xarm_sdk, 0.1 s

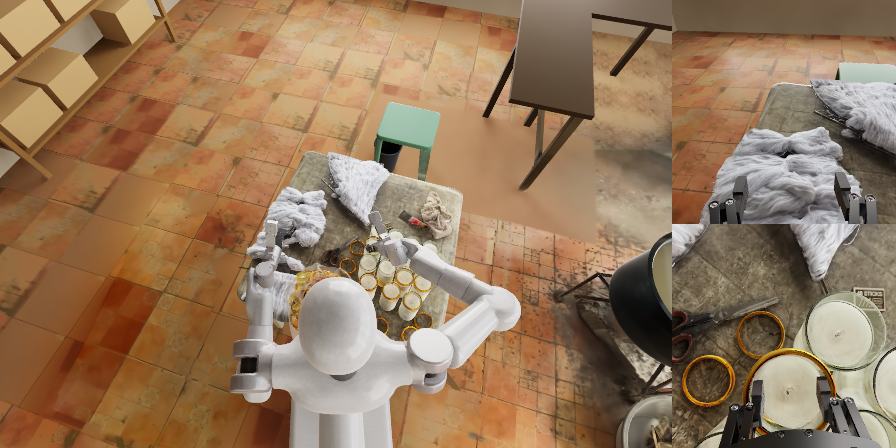R 502 -152 170, 53 19 -82, 39 -92 4, 43. L 567 216 242, 96 -15 -24, -15 -99 2, 71. Camera -113 5 1454, 49 0 -87, -2 -100 -1
right.set_servo_cartesian([502.3, -151.6, 170.3, 177.1, -34.4, 24.5])
right.set_gripper_position(517)
left.set_servo_cartesian([566.6, 215.7, 242.1, 176.1, -75.9, -5.0])
left.set_gripper_position(850)

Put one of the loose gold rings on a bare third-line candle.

right.set_servo_cartesian([501.3, -151.9, 169.2, 177.1, -34.4, 24.5])
right.set_gripper_position(385)
